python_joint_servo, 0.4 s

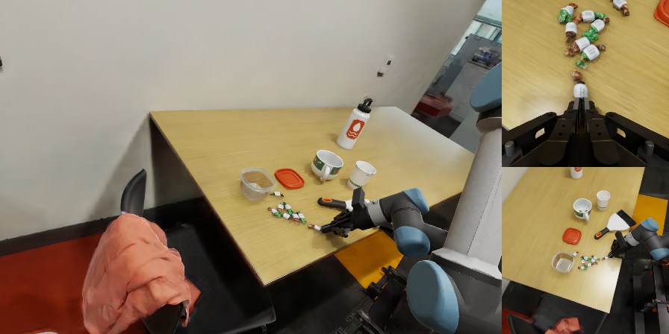R joints -239 -54 146 -190 -56 -77, 419 -169 26, 54 20 -82, 34 -94 0, 4. Camera 296 644 661, 42 -71 -56, -71 -64 29
arm.servo_j([-4.175, -0.949, 2.555, -3.311, -0.971, -1.339])
arm.gripper.move(0.004)

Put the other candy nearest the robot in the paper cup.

arm.servo_j([-4.166, -1.022, 2.554, -3.235, -0.987, -1.330])
arm.gripper.move(0.000)
